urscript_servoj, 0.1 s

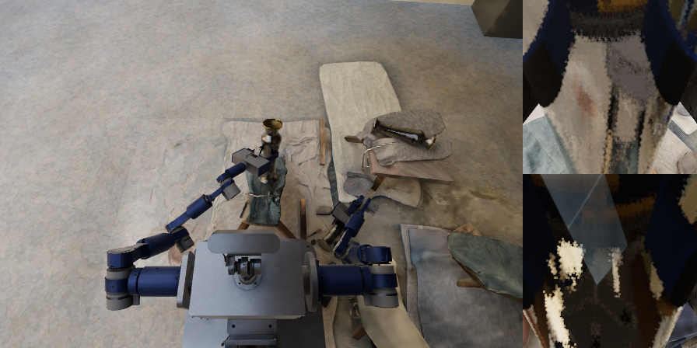R joints -77 87 129 -65 -5 84 5, 375 -461 39, -10 9 -99, -69 -73 0, 72. L joints -118 -103 144 -88 5 51 -33, 597 -66 463, 68 -61 -41, -60 -78 18, 77. Camera -120 -44 1502, 50 1 -87, 0 -100 -1
servoj([-1.3456, 1.5183, 2.2572, -1.1297, -0.0953, 1.4667, 0.0959]) # right
rq_move(41) # right
servoj([-2.0559, -1.8020, 2.5152, -1.5303, 0.0950, 0.8955, -0.5816]) # left
rq_move(28) # left

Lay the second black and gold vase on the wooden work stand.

servoj([-1.3492, 1.5225, 2.2576, -1.1624, -0.0942, 1.4939, 0.0925]) # right
rq_move(163) # right
rq_move(146) # left
